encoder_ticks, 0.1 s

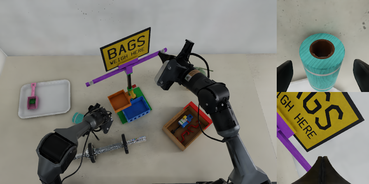R joints 22 82 -96 19 37 -68, 399 -95 479, 81 50 -31, 54 -41 74, 0. L joints -30 110 -58 39 53 55, 322 239 47, 19 47 -86, -92 39 1, 83. Camera -2 -7 1046, 43 -1 -90, -2 -100 0
2304,2982,950,2260,2467,1278,0,1701,3303,1391,2487,2647,2674,83

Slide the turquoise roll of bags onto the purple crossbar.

2304,2982,950,2260,2467,1278,0,1714,3326,1403,2507,2609,2650,84
